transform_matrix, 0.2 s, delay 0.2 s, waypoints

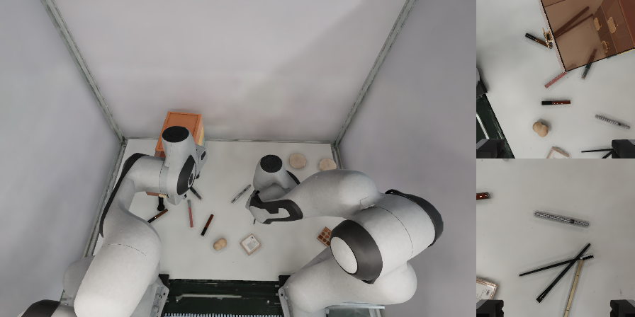R 340 -145 191, 14 1 -99, 83 -55 11, 76. L 288 118 345, 0 -1 -100, 91 -42 1, 77. Camera -165 -30 1181, 56 -2 -83, 0 -100 2
right matrix: 0.542 0.829 0.137 0.340 0.836 -0.548 0.014 -0.145 0.086 0.107 -0.990 0.191; gripper: 0.076
left matrix: 0.421 0.907 0.000 0.288 0.907 -0.421 -0.013 0.118 -0.012 0.006 -1.000 0.345; gripper: 0.077

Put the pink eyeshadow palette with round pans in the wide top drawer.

right matrix: 0.978 0.206 -0.021 0.311 0.207 -0.974 0.093 -0.285 -0.002 -0.096 -0.995 0.161; gripper: 0.078
left matrix: -0.039 0.999 0.005 0.268 0.999 0.039 0.000 0.028 0.000 0.005 -1.000 0.235; gripper: 0.078
